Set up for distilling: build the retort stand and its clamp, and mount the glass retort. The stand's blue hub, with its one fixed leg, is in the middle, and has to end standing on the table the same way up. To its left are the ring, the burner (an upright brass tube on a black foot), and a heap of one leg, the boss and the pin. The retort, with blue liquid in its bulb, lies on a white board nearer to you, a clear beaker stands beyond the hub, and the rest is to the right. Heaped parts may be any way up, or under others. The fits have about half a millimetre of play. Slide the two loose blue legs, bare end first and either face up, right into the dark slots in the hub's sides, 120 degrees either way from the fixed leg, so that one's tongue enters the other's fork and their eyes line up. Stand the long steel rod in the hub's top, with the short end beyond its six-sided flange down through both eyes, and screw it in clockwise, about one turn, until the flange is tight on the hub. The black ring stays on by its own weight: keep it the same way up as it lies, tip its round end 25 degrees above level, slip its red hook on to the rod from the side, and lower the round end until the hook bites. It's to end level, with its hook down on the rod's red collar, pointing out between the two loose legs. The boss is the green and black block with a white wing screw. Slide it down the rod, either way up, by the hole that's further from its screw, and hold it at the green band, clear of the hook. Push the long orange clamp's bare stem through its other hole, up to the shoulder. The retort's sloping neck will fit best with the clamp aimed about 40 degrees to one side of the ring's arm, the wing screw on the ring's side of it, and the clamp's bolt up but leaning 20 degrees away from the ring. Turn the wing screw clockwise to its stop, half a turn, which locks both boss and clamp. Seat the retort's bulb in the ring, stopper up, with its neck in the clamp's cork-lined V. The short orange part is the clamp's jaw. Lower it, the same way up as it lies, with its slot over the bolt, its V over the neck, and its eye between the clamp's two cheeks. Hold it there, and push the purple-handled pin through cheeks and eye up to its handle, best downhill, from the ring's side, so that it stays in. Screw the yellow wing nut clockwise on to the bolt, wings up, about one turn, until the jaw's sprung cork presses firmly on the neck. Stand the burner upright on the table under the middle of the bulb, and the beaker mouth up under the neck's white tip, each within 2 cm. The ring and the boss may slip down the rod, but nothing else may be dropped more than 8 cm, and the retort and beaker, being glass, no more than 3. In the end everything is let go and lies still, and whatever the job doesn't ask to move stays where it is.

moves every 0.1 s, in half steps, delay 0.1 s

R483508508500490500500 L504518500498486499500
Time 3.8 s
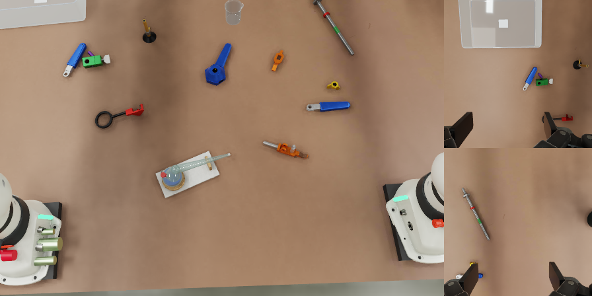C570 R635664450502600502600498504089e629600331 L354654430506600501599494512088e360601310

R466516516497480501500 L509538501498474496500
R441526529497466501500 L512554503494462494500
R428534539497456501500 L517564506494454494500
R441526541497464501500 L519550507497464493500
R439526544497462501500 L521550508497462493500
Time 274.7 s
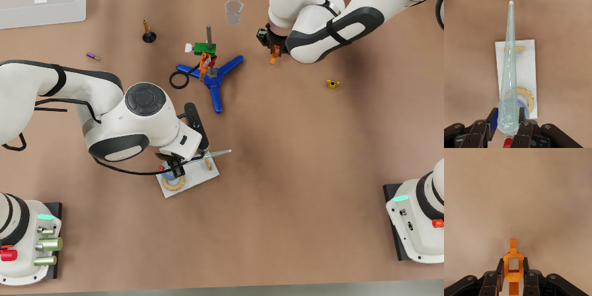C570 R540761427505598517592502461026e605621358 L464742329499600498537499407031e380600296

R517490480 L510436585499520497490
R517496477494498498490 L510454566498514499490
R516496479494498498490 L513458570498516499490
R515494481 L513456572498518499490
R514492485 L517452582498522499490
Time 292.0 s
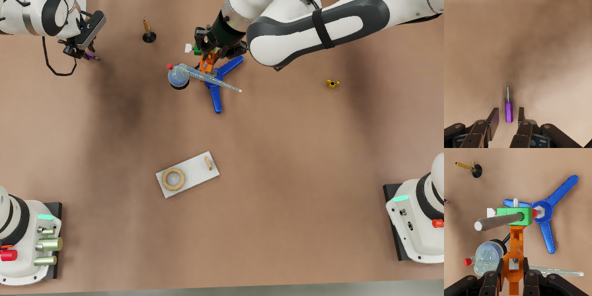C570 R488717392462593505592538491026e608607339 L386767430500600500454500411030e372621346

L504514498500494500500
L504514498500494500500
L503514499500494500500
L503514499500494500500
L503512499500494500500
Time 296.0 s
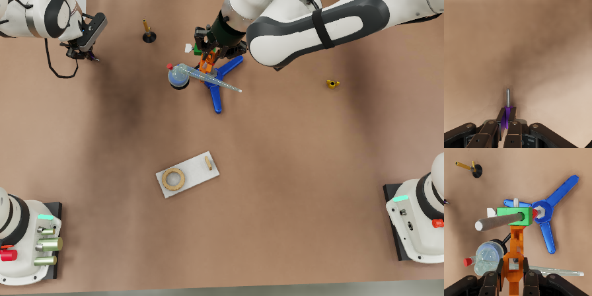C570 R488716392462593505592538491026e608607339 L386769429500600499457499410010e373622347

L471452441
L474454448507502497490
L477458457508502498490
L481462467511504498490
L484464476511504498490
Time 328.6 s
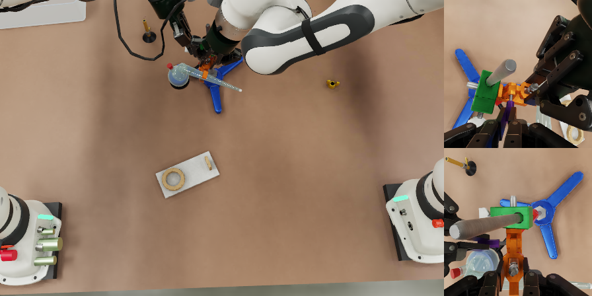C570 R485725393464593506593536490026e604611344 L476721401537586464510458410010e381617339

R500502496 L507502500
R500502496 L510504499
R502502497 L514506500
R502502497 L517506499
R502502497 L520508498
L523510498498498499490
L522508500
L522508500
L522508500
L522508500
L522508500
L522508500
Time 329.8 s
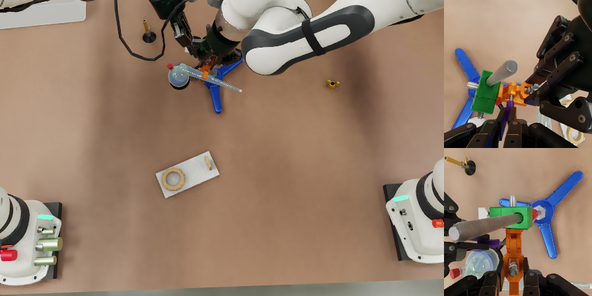C570 R486725392465593506593536491026e604611344 L476721400536586465511458410010e381617338

L519508500
L516508501
L511506502
L506504502
L502502504
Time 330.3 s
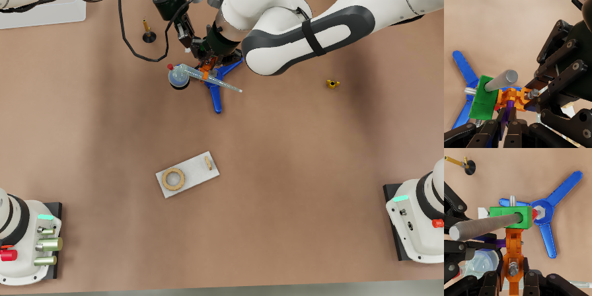C570 R486725392465593506593536491026e604611344 L478722400536586464510458410010e382618339

hold
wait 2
R498500499500500500514
R498500499500500500509
R498500499500500500509
R500498504
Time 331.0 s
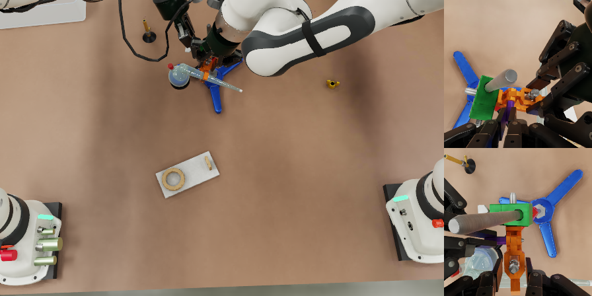C570 R485725391465593505593536491034e604611344 L478722400537586464510458410010e382618339

R503498514
R503498514
R503498514
R501498513
R501496510
R498496506
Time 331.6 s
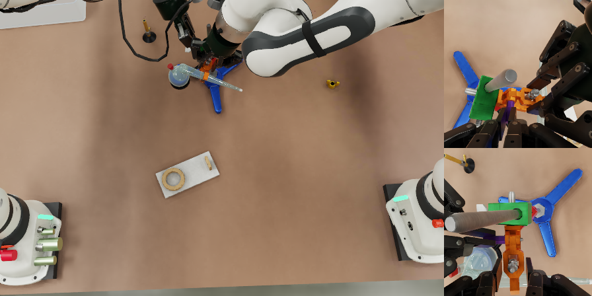C570 R486725391465593505593536491034e604610344 L478722400537586464510458410010e382618339

R503478502
R510462499
R517448496
R524440492
R524456489
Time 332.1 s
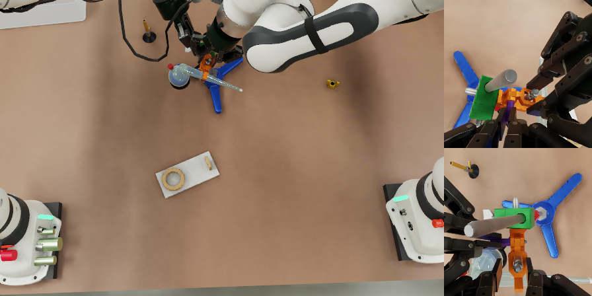C570 R486721393463593507592537489034e605609342 L478722400537586464510458410010e382618339

R523476486498496496500
R520494484498494496500
R518504483498494496500
R514508485498494496500
R514506485498496496500
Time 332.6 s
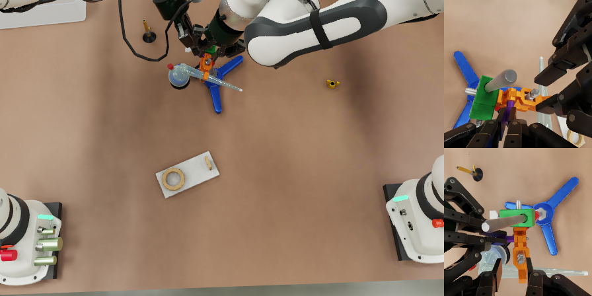C570 R487716393463593507592537489034e607607339 L478722400537586464510458410010e382618339

R510502488
R507498493
R505498496
hold
hold
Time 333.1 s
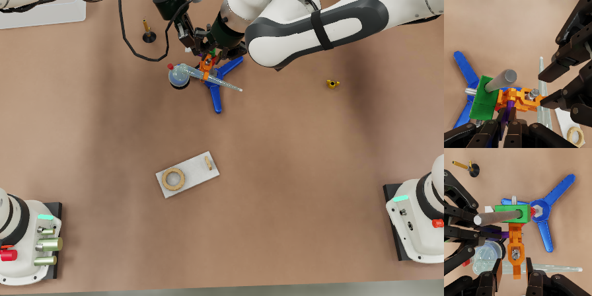C570 R489717391465593505593536490034e607606338 L478722400537586464510458410010e382618339

hold
hold
hold
R517506504504492498522 L501502498499500497514
R536514504506486494522 L501502498499500497512
R562524506511476490519 L501502498499500497512
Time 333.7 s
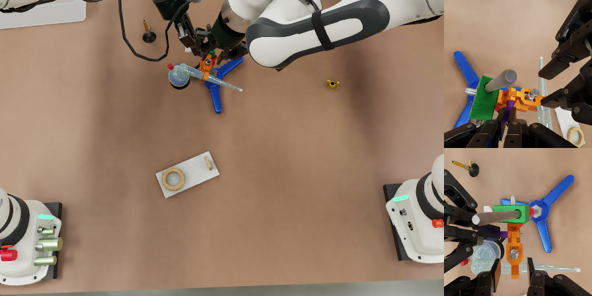C570 R490717392465594505593535492043e608606338 L479722401537586465511459410015e382618339

R581528507513470487509 L498502492
R572524506512474489500 L496500488
R576524503513472487500 L496500488
R579524503513470487500 L496500488
R575522501513472487500 L495500490
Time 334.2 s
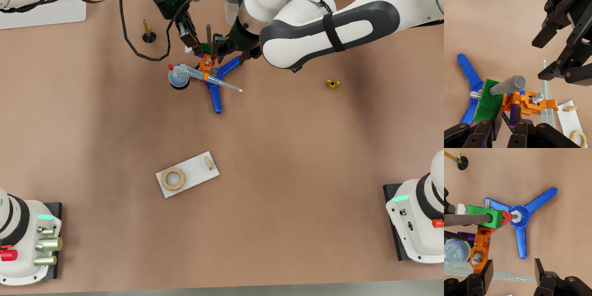C570 R503722393471595506595528511057e611604335 L479723402538586465511459410022e382619340

R581524504513470487500 L489486495
R583524503511468486500 L483472501
R578522504510470488500 L479466503
R579522505510468488500 L471462505498506496538
R582524505510466488500 L465462504496510491538
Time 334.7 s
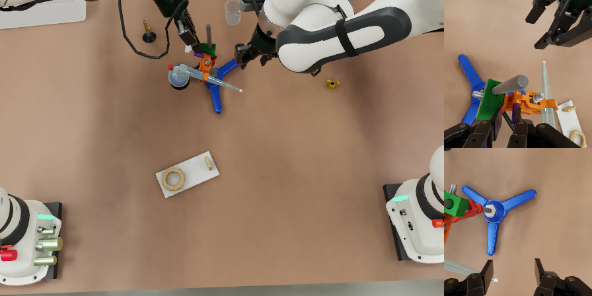C570 R517728394477597507594520528057e613602332 L479722403539585465511458410022e382619340

R576522503509468489500 L462466500496512488535
R578522504509466489500 L462474497496516481525
R579522505509466489500 L464480494496518476516
R576520508508466491500 L467486489497518475507
R577522509508466491500 L464498486498516473500
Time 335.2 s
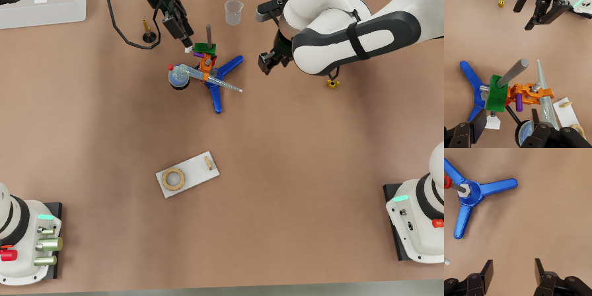C570 R533733395484599506587511548057e615600328 L474717406545581462501457410060e378618341

R576524511508466491500 L463504484499516471500
R573522511507466493500 L463508484499516471500
R575524512507466493500 L459510483500514469500
R577524516507464493500 L456512484502512471500
R575524517506464494500 L457512482502512471500
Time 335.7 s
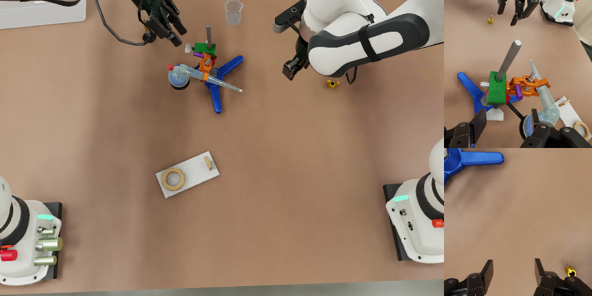C570 R551740396491600504575504566057e617599326 L468718407558570459485459410061e371619343

R576526518506464494500 L458512480505510470500
R578526519506462494500 L462512481508510469500
R576528518506462494500 L465510480508508469500
R580528520506462494500 L465512480509506470500
R581528521506462494500 L467512481512504470500
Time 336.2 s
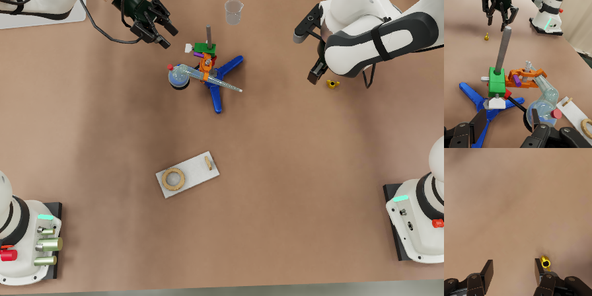C570 R567745396495600501559502581057e619599326 L462720408570558459473469409061e365620345

R576528522505462496500 L468512480511504471500
R551520521507470497500 L475508479507504481500
R540518519506474499500 L477510481509502482500
R531516518506476499500 L481506481509500482500
R530518519503476499500 L480508480510500480500
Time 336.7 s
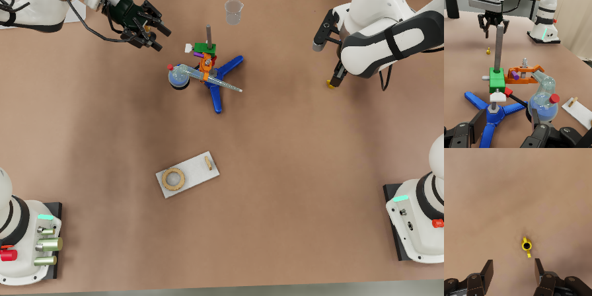C570 R580750397498600500546501589057e621599327 L457722408578550463469479407061e360621346

R528516520504478500500 L479510482510500485500
R518516521504482500500 L481510481508500488500
R510516518503484502500 L483510482508500488500
R505516518503486502500 L485508483508500488500
R503516518503486502500 L483510482509498489500
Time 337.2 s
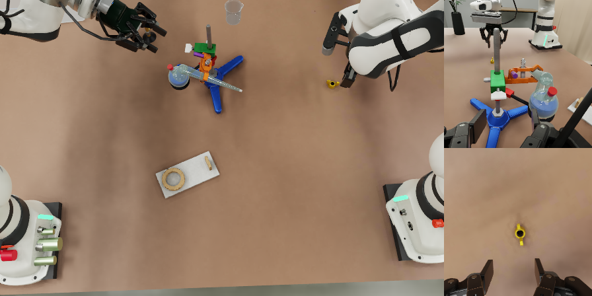C570 R588751398501600499536501593057e622599327 L454722408585542467469490406061e356621346

R504516519503488502500 L482510484509498489500
R504516519502488504500 L482510484509498489500
R503516518504488505500 L485510483508498491500
R497514519504490505500 L487510483504500493500
R491512518504492505500 L493508481
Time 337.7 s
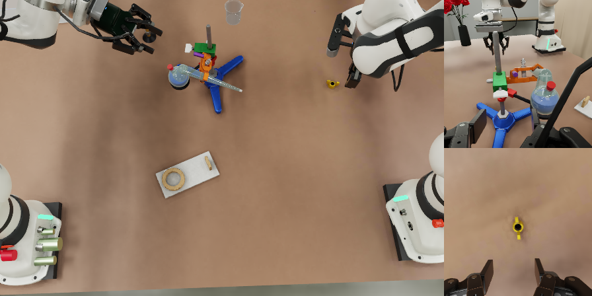C570 R591752398501600498533501594057e623599328 L452723408588537471470498405061e353621346

R487510517505494503500 L496506481
R485508516505494503500 L497504482
R484508518505494503500 L497504482
R485508516505494503500 L498502485
R486508515 L496502488
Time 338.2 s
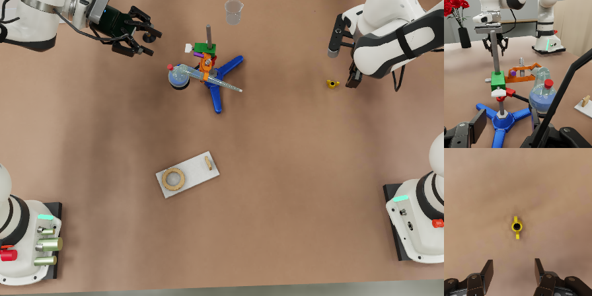C570 R591753399501600499530501595057e623600329 L452724407589536471470499405061e353622346

R489508510 L495498492
R490504508 L496496495
R491500506 L497496498
R494498506 L498496499
R498496503 L498496499
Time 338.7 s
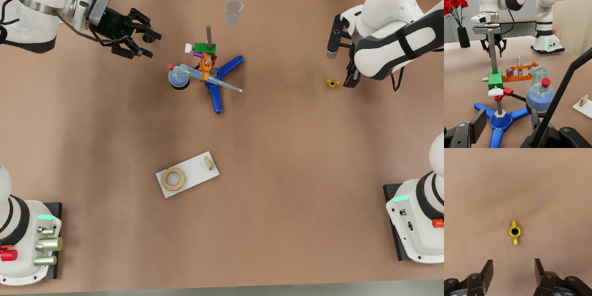C570 R590754400500600500529500596057e624600332 L451724406589536471470499405061e353621346

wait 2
R504498498
R502498497
R502498497
hold
R504498498
R504498498
R504498498
hold
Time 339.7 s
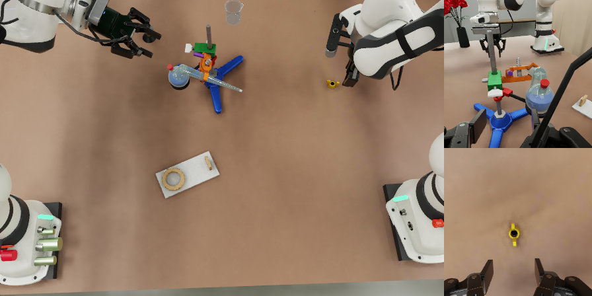C570 R589754400499600500529500596057e624601332 L451724406589536471469499405061e353621345

hold
hold
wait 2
R491506504500496500474
R479516508500492500474
R467526510500488500478
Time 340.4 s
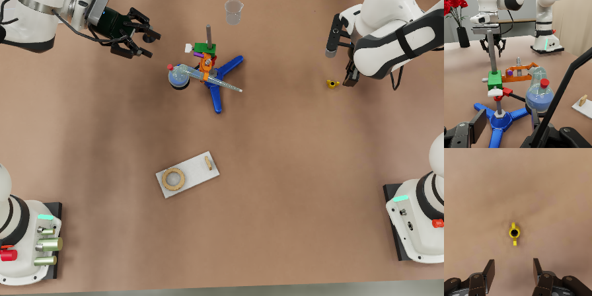C570 R589754400500600500528500596048e624601332 L451724406589536471469499405061e353621345

R458534511499488502488
R464534508498490503500
R472538506497494505500
R481540507497498505500
R484534506
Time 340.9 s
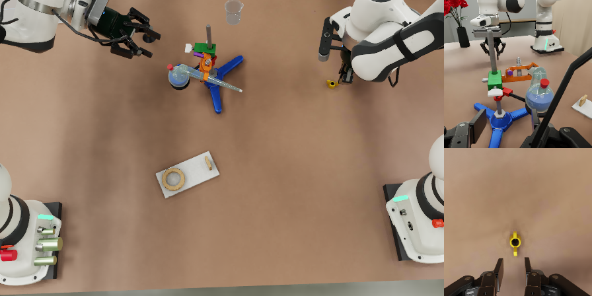C570 R586757401502600501522499597031e624602336 L451724406589536471469499405061e353621345

R482534505498500506500
R482534505498500506500
R482532505500498507500
R482534505500498507500
R482534503500500507500
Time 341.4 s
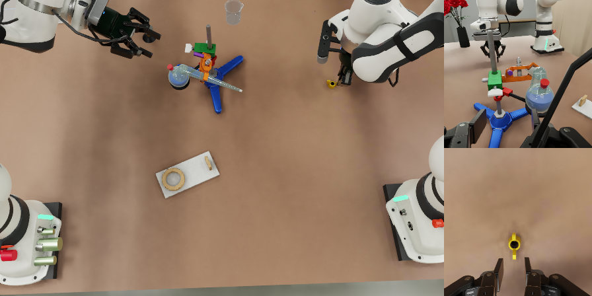C570 R586760401503600500523499597031e625604341 L451724406589536471470499405061e353621345

R482536503500500507500
R482530503500500507500
R482524503500498507500
R482520505500498507500
R482516505
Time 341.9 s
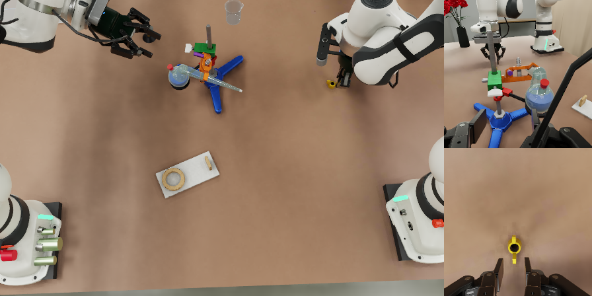C570 R586763401502600500523500597031e625606343 L451724406589536471469499405061e353621346

R483516504
R483516504
R487514501
R490510501
R494506501
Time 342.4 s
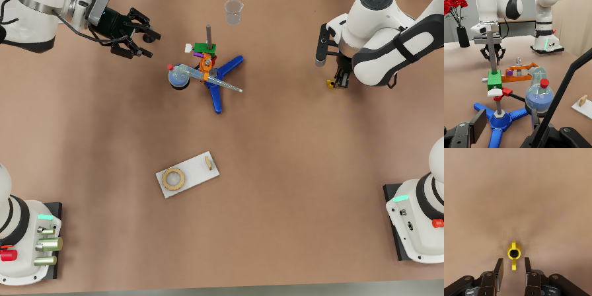C570 R584764402500600500522500598031e626607345 L451724406589536471469499405061e353621346

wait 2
R502496501
R503496499
R503496499
R503496499
R503496499
R503496499
R503496499
R503496499
R503496499501500498470
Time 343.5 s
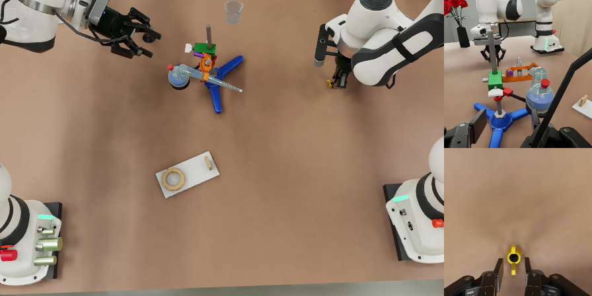C570 R584765402499600500522500598031e626607347 L451724406589536471469499405061e353621346

R503496499501500498470
R503496499501500498473
R502498497499500497483
R502498497499500497494
R503500495
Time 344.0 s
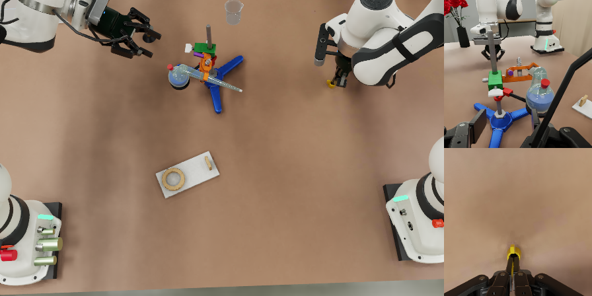C570 R584765402499600500522500598005e626607346 L451724406589536471469499405061e353621346

R503500495
R503500495
R502500497
hold
hold
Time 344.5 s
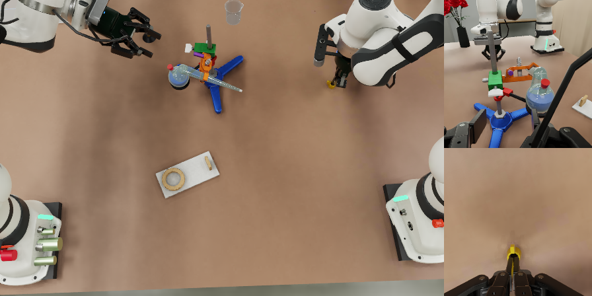C570 R584765402500600500522500598005e626607346 L451724406589536471469499405061e353621346

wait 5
R500482500
R500462500
R479434496501506503496
R456414491504512505496
R427406484506516506496
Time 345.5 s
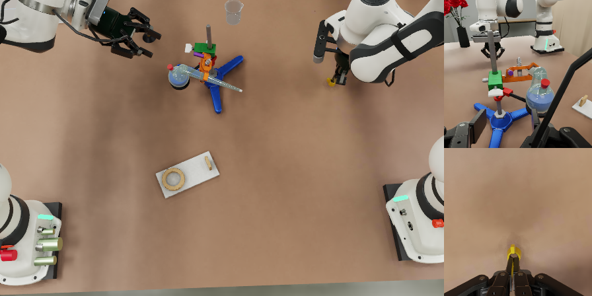C570 R582760402500600500525500597005e625605342 L451724406589536471469499405061e353621346

R408408477506518506496
R406420476504518505496
R411434479503518507496
R415444484502518508496
R412448489501520510496
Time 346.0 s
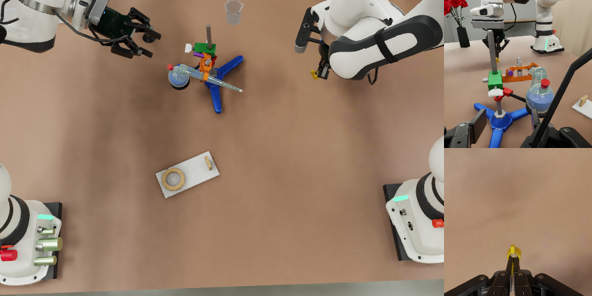C570 R566746399497600505534496594005e619600328 L451724406589536471469499405061e353621346

R408448491500520512496
R407448490499520513496
R404446491499518513496
R404446491498518515496
R405446489498518515496
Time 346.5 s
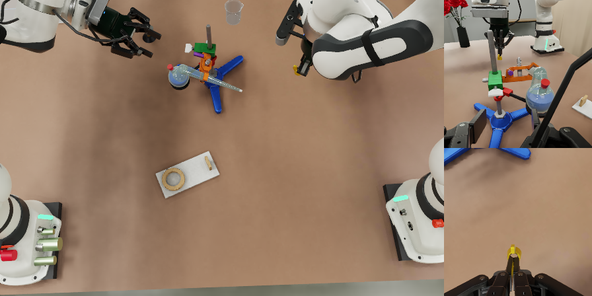C570 R551737397493599508544496590004e616599322 L451724406589536471469499405061e353621346

R403446488496518517496
R403446488495518516496
R403446488495518516496
R403446488494516517496
R400446489493516519496
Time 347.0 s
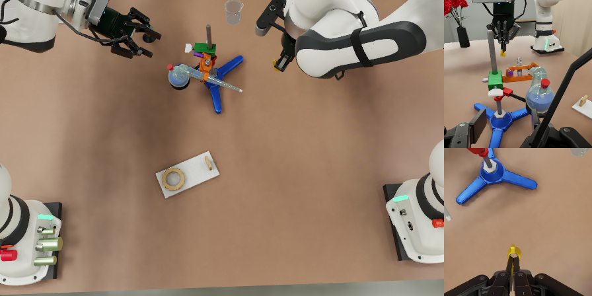C570 R536728395486599510553499585004e614598319 L451724406589536471469499405061e353621346

R402446487491516518496
R400446486490516520496
R397446487489514521496
R397448487486514522496
R396452488484512521496
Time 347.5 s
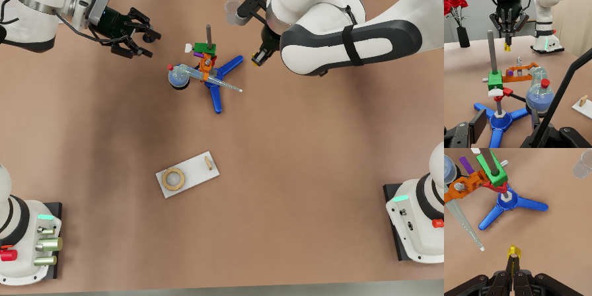C570 R522719393480597512560503580004e613598318 L451724406589536471469499405061e353621346

R392454488484512521496
R393456489483510520496
R398464492483510520496
R409472497484508518496
R421480502485506516496
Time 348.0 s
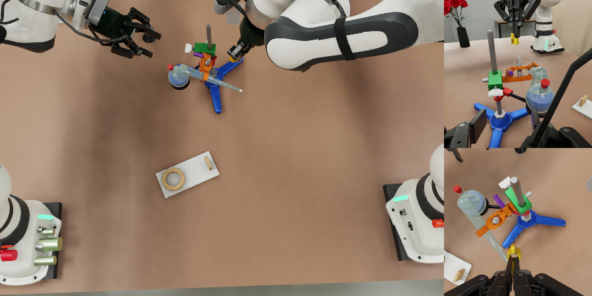C570 R506710390471595510565511575004e612599320 L451724406589536471469499405061e353621346

R436486504486504515496
R445498508487504513496
R454506513488502511496
R458512514489502510496
R459514516492502509496e488520552
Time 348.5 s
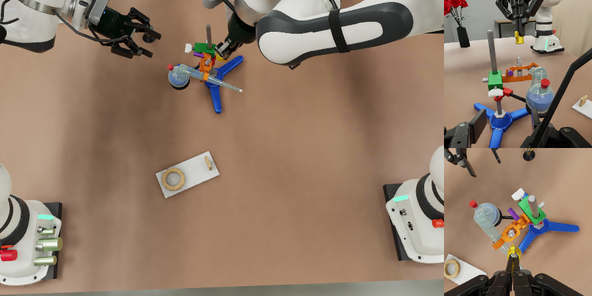C570 R498708389466594507567519572004e612601326 L451724406589536471469499405061e353621346

R462514519492502509496e488520549
R464516520495502508496
R468516520495500508496
R472514518496500507496
R475510517496500507496
